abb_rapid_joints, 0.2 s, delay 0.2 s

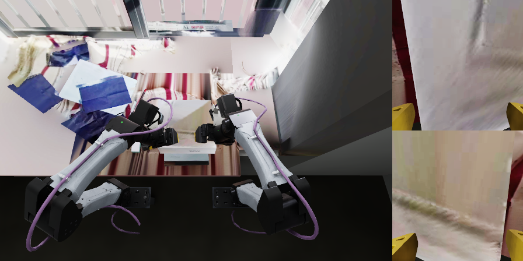R joints 16 74 53 -59 -23 16, 208 -103 116, 5 42 -91, 5 -91 -41, 74. L joints -28 71 49 -51 19 -37, 198 63 112, 10 -41 -90, 8 -90 42, 75. Camera -38 -43 863, 35 -2 -94, 0 -100 2
T_ROB_R: MoveAbsJ [15.8,74.0,52.5,-58.7,-22.9,15.7], vmax, fine, tool0;
T_ROB_R: g_MoveTo 74.2;
T_ROB_L: MoveAbsJ [-28.3,71.5,49.3,-50.6,18.8,-37.1], vmax, fine, tool0;
T_ROB_L: g_MoveTo 75.4;

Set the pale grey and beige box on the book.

T_ROB_R: MoveAbsJ [18.3,70.6,45.0,-51.9,-29.6,17.9], vmax, fine, tool0;
T_ROB_R: g_MoveTo 74.0;
T_ROB_L: MoveAbsJ [-32.1,66.4,42.1,-40.2,22.3,-42.1], vmax, fine, tool0;
T_ROB_L: g_MoveTo 74.3;
